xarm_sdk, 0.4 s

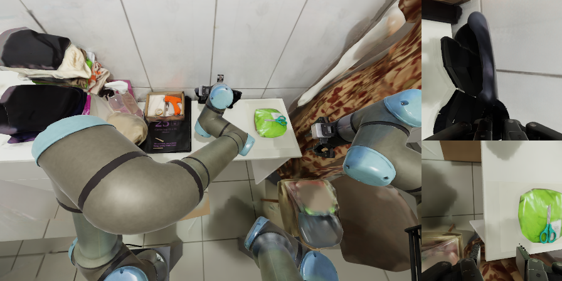R 399 -361 263, 26 0 -96, 96 -4 26, 46. L 749 -53 200, 78 -9 -62, 61 -7 79, 10. Camera 144 48 798, 46 -6 -89, -6 -100 3
right.set_servo_cartesian([398.7, -360.6, 262.7, 164.8, -0.8, 87.9])
right.set_gripper_position(443)
left.set_servo_cartesian([749.0, -52.9, 199.8, 128.3, -0.1, 83.3])
left.set_gripper_position(99)

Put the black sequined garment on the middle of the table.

right.set_servo_cartesian([398.7, -360.7, 262.8, 164.8, -0.8, 87.8])
right.set_gripper_position(442)
left.set_servo_cartesian([734.4, -52.7, 181.9, 128.3, -0.2, 83.2])
left.set_gripper_position(0)
